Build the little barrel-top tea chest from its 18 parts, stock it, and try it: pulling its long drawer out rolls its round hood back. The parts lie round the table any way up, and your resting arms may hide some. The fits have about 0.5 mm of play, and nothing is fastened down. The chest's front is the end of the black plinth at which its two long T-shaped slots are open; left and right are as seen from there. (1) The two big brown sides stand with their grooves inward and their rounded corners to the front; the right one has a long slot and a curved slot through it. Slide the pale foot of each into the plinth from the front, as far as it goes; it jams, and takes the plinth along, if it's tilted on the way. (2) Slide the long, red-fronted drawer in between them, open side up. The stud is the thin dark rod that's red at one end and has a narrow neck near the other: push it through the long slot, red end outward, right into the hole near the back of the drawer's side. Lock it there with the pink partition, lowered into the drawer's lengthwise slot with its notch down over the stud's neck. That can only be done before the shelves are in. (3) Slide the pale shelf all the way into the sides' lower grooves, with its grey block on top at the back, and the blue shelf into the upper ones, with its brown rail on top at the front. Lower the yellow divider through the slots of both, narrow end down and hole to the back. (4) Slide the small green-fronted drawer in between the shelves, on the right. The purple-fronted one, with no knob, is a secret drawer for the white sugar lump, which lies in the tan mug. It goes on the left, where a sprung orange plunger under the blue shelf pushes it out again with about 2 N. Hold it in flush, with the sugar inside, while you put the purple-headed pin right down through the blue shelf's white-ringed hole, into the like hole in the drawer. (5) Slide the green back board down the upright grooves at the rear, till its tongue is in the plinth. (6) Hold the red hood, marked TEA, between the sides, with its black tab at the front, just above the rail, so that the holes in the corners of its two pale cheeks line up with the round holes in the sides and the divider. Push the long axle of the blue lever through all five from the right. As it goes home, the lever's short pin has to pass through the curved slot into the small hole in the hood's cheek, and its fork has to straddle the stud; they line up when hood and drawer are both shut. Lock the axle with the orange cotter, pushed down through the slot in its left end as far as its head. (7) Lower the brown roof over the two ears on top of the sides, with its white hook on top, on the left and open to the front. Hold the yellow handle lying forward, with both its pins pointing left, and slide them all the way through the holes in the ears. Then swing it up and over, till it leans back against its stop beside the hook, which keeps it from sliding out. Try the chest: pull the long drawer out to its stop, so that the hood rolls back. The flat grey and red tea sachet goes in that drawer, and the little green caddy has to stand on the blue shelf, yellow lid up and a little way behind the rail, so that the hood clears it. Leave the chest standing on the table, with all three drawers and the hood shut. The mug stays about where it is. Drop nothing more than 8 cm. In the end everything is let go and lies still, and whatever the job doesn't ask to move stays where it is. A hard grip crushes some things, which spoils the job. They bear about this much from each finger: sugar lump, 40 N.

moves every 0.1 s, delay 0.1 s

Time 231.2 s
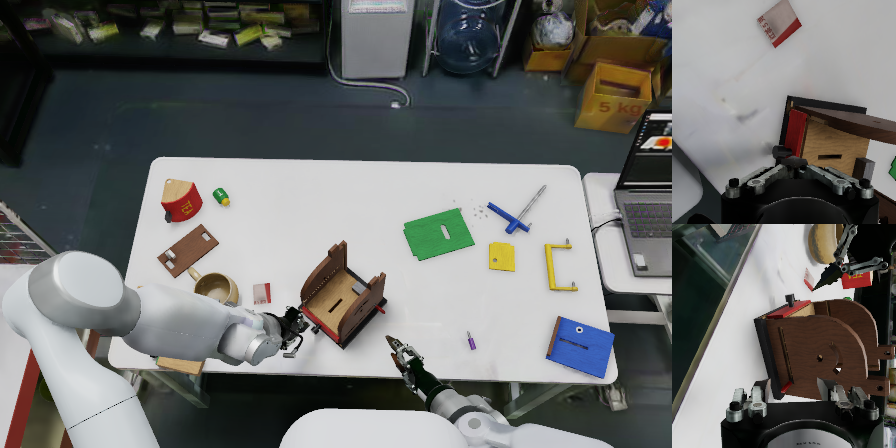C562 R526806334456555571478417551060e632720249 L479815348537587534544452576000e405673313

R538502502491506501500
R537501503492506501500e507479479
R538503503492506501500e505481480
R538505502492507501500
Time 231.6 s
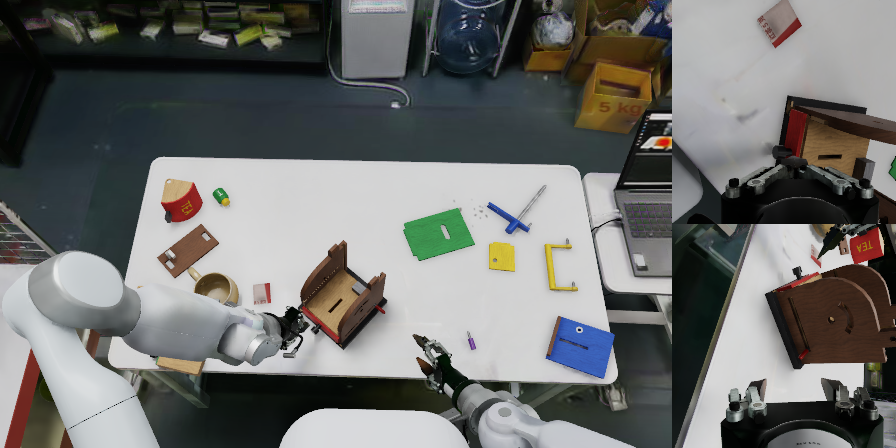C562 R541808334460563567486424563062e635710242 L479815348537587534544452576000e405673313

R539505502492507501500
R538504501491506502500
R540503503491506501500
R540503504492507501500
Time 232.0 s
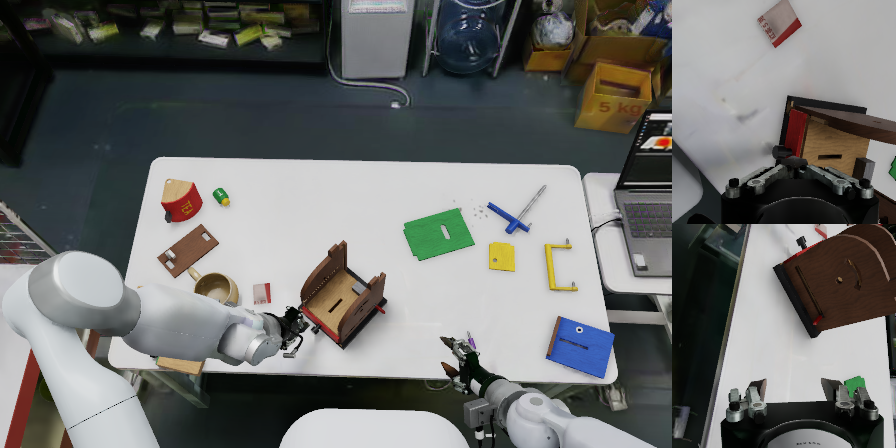C562 R556811333463571561494433574062e636703236 L479815348537587534544452576000e405673313

R539503504492507501500
R539503503492506501500
R525500504496504500500
R526501504495504500500
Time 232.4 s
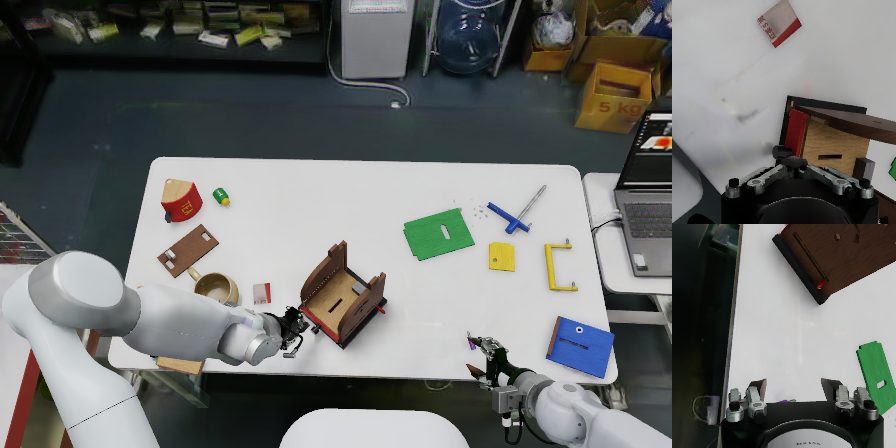C562 R568812333466576556501441581062e636698233 L479815348537587534544452576000e405673313

R530503501492505502500
R541503505492507501500
R540503504492507501500
R540502504492506501500
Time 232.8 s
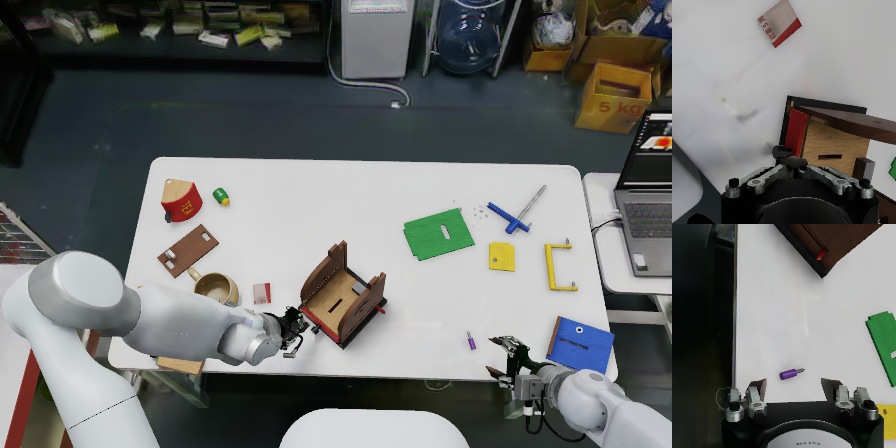C562 R580814332468581549509451587062e636696232 L479815348537587534544452576000e405673313

R540503504492506501500
R541503505492507501500
R540503504492507501500
R539502504492506501500
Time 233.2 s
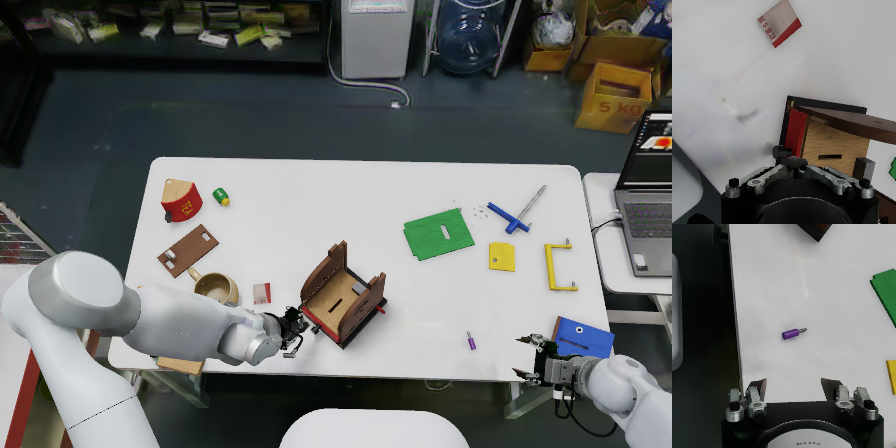C562 R597816331470587539519465592062e636696232 L479815348537587534544452576000e405673313

R538503504492506501500
R539503505492507501500
R538503504491507502500
R538502504492507502500
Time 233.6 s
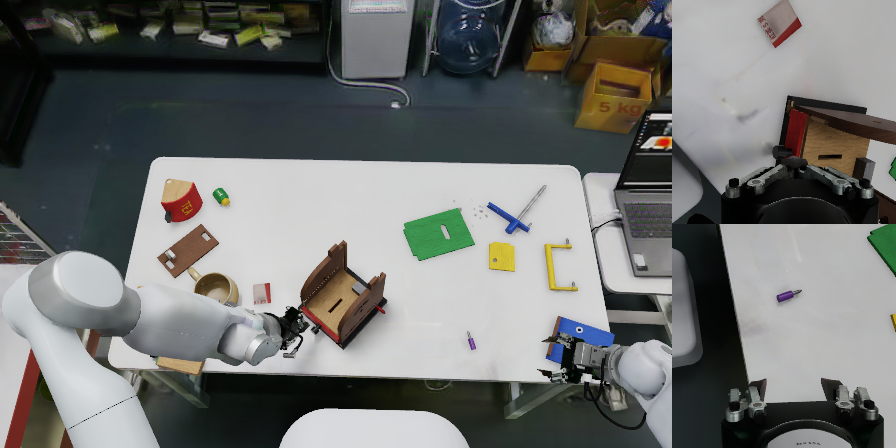C562 R612819331470591529528479594062e636699234 L479815348537587534544452576000e405673313

R539502505492507501500
R536503504492506501500
R524501505496504501500
R519500504497503500500
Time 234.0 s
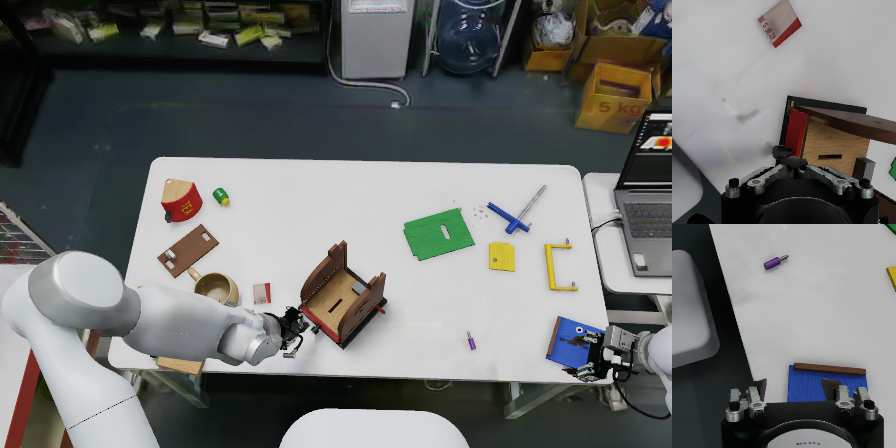C562 R625820331470593522535490593062e636703238 L479815348537587534544452576000e405673313

R518501502496503501500
R518501504497504501500
R516500503497503500500e499511503
R511499503498502500500e499511503
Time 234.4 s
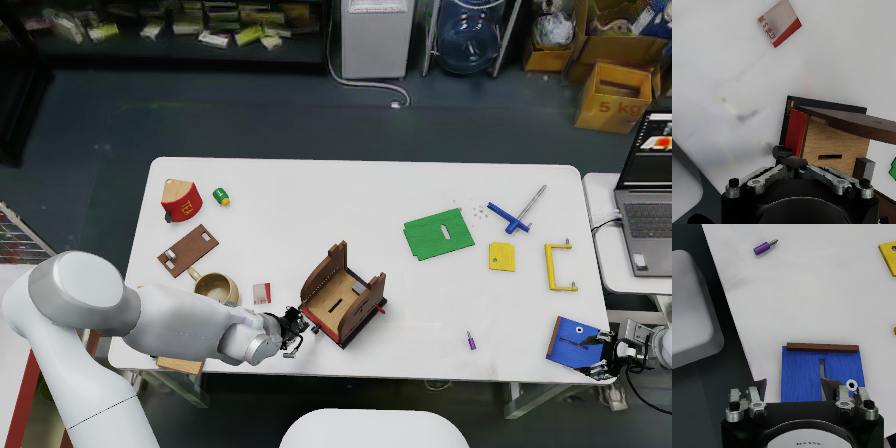C562 R631821331470594518539495592062e636705240 L479815348537587534544452576000e405673313

R508501502499502501500
R509502499498502501500
R508501500
R508500502498501500500
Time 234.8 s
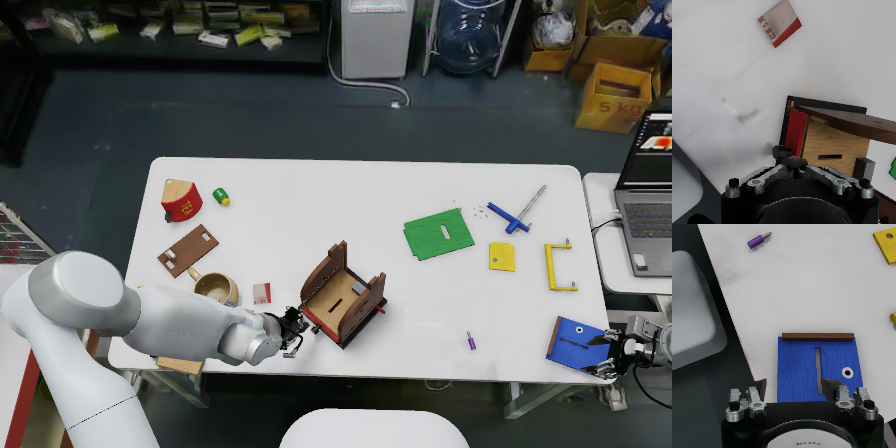C562 R634821331469594516541498591062e635709241 L479815348537587534544452576000e405673313

R507499502
R504499503
R503499501
hold
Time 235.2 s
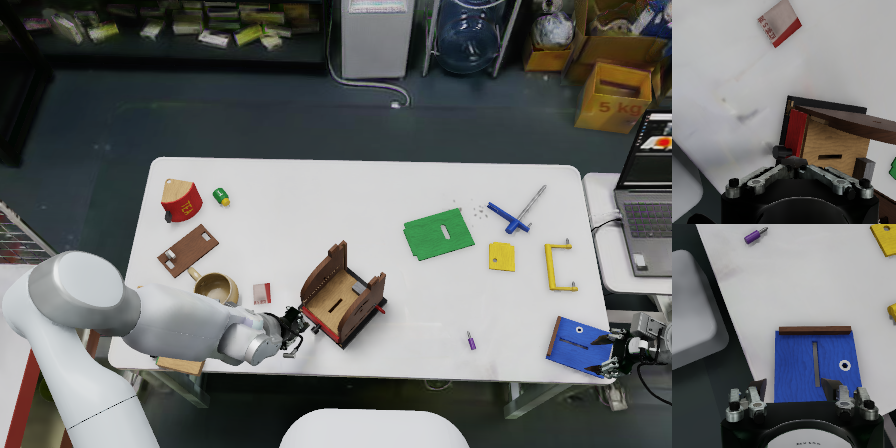C562 R636822331469594515542500591062e635710243 L479815348537587534544452576000e405673313

hold
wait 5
R496509502
R494517503
R493519501
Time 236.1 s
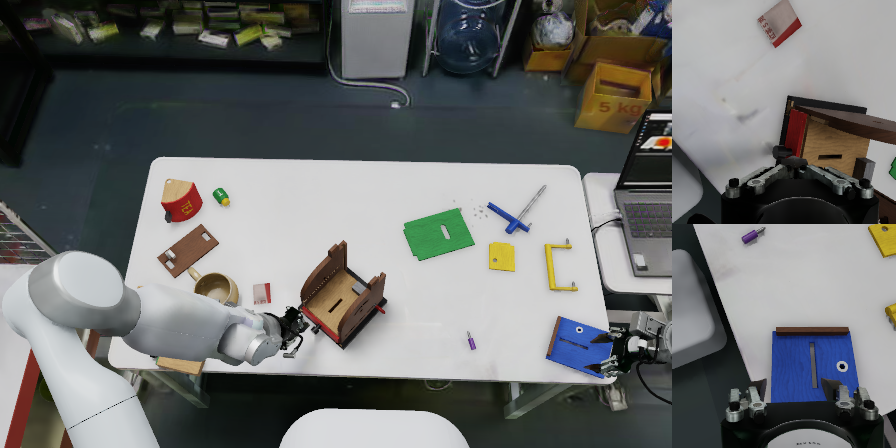C562 R636823332469594515542499591062e635711243 L479815348537587534544452576000e405673313

R496517498
R497513498
R497511498
R498510498
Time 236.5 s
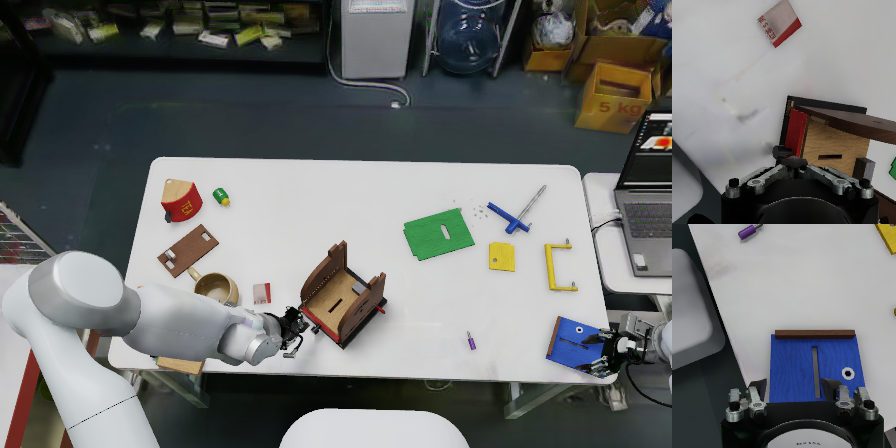C562 R633829333469594515542499591062e634714246 L479815348537587534544452576000e405673313

R499507497
R499506497
R499508498
R498508498
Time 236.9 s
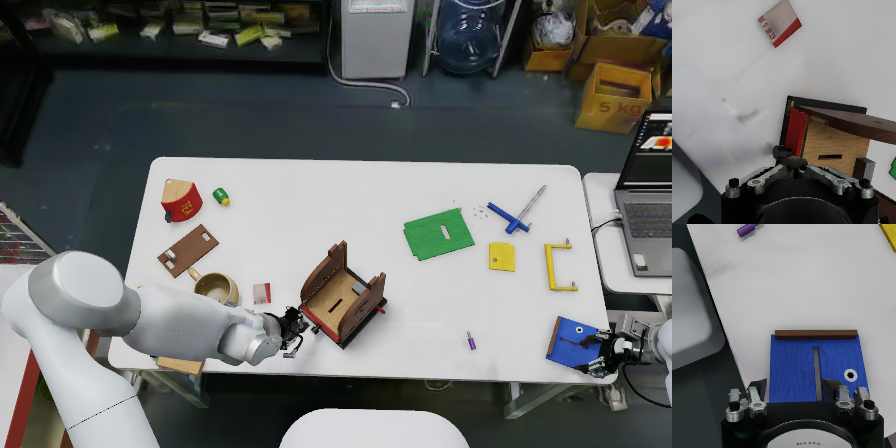C562 R633831333469594515542499591062e634715246 L479815348537587534544452576000e405673313

R499507497
R500505498
R500506497
R500505497
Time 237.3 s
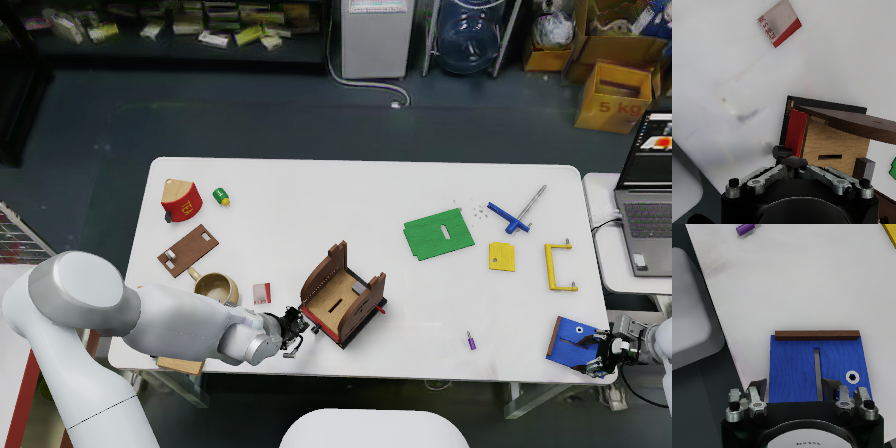C562 R632831334469594515541499591062e634716247 L479815348537587534544452576000e405673313

R500505497
R500505497499501500460
R500505497499501500460
R500504497499500500460
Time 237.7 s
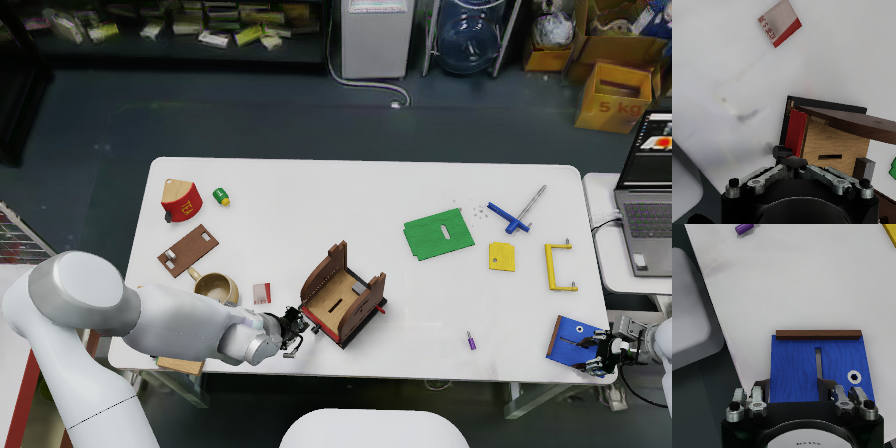C562 R632832334469594515542499591053e633716247 L479815348537587534544452576000e405673313

R500504497499500500460
R500503497499500500460
R500503497
R500504497
R500503497
R500503497
R500504497
R500503497
R500503497
R500504497
R500503497
R500503497
R500504497
R500504497
R500503497
R500491497 L501494501494497496537
R500478497 L502488502489493491537
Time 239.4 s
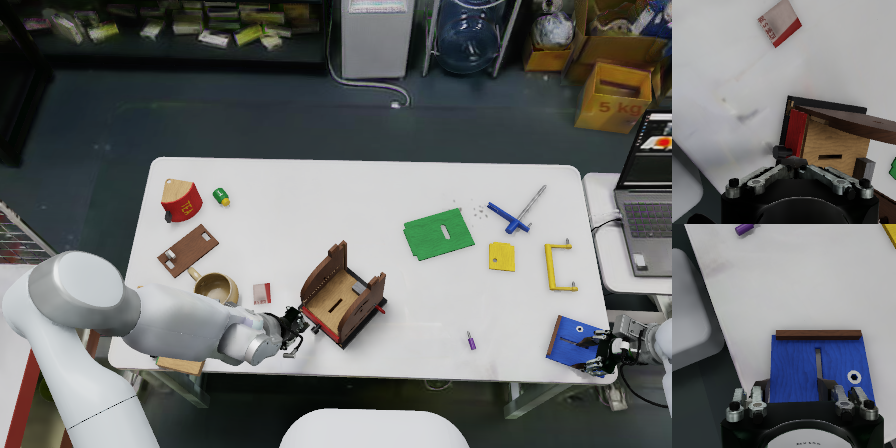C562 R632832333469594514542500591053e634715246 L480816345538588529542455579008e403672312

R500468500 L501482512489490489529
R500465504 L501483511489491489510
R488468508502498500490 L501484511491492490500
R478470510501497501490 L501485511491492491500
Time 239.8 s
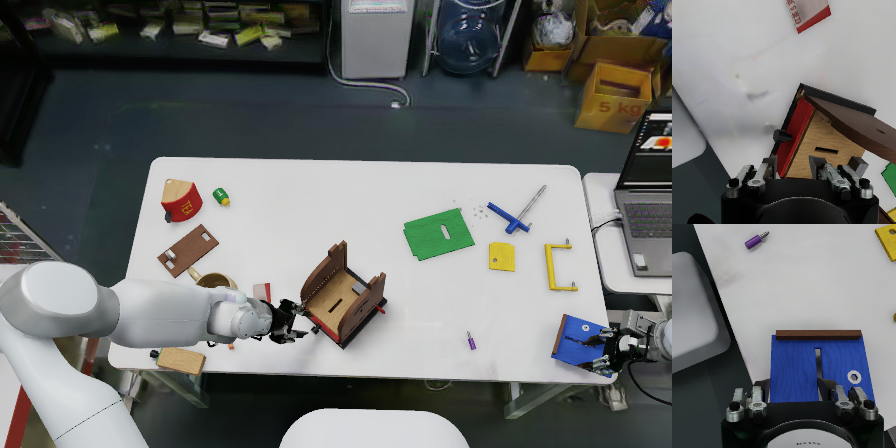C562 R632822332469594514542500591053e635711244 L480810347547586520527464589037e397672308

R476476510501496501490 L502488509493494493500e486506491
R478476510501496501490 L501488509494494493500e486508491
R476473509501496501490 L502488505491493492500
R479475511502496501490 L501490506492494493500
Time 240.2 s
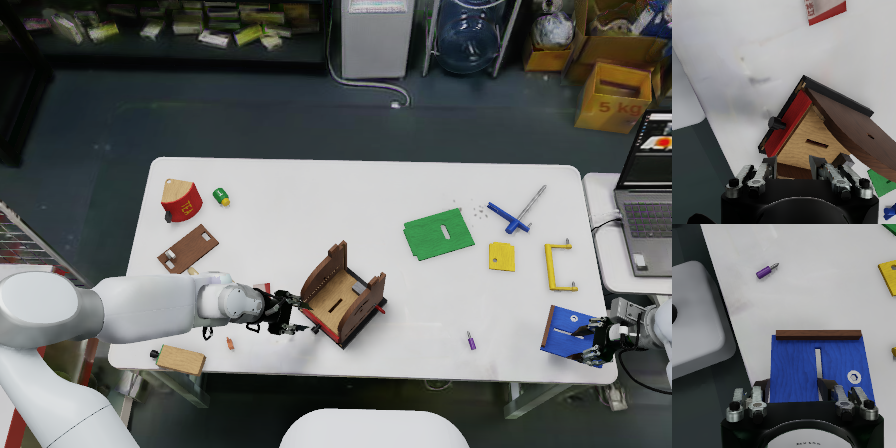C562 R621812335467594512536501593053e635709243 L481805349556582512513477596037e391674304

R478476510501496500490 L501489508493495493500
R475475510500496500490 L501489506492494492500
R475476510501496501490 L500490507493494493500
R476477510502496501490 L501491506492494493500
